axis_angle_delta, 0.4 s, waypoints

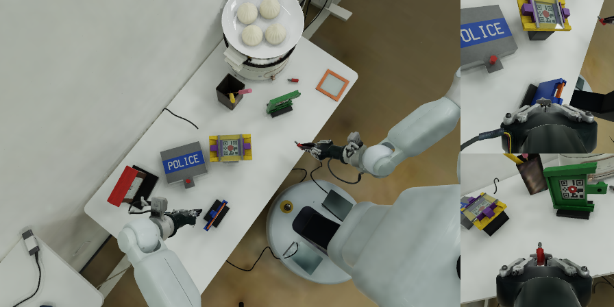R 333 -181 84, 71 15 -69, -13 -93 -35, 14. L 497 253 169, -25 -43 -87, -81 -40 43, 0. Camera 434 161 1176, 10 -13 -99, -80 -60 0

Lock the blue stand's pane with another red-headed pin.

right position: 1.0 6.6 1.6; rotation: 0.87 -0.46 0.19 1.2; gripper: 0.0
left position: 0.0 -0.1 0.0; rotation: 0.82 0.18 0.54 0.3
